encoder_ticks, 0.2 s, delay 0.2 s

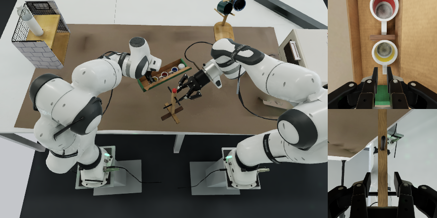R joints 17 -15 6 -146 67 100 49, 258 -50 201, -46 78 -43, -86 -51 0, 42. L joints 58 -11 -96 -135 -21 141 40, 435 114 57, 5 -8 -100, -87 -50 0, 17. Camera -203 21 1079, 40 0 -92, 1 -100 0
2240,1877,2113,388,2810,3183,2605,42,2702,1926,959,517,1814,3648,2508,17

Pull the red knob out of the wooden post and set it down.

2240,1877,2113,388,2810,3183,2605,42,2466,1848,1210,547,1769,3540,2478,17
